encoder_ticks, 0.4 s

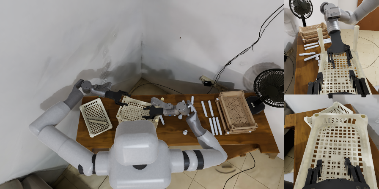R joints 8 46 -14 -125 25 43 58, 319 -39 214, 13 85 -51, 98 -17 -3, 48. L joints -98 56 112 -89 -83 -12 -72, 373 66 300, -26 -94 -21, -96 27 0, 55. Camera -84 2 1246, 46 -3 -89, -3 -100 1
2142,2574,1890,621,2331,2542,2703,48,936,2685,3323,1039,1105,1915,1229,55

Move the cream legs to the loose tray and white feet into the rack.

1885,2594,2151,611,2390,2383,2761,48,936,2685,3323,1039,1105,1915,1229,56
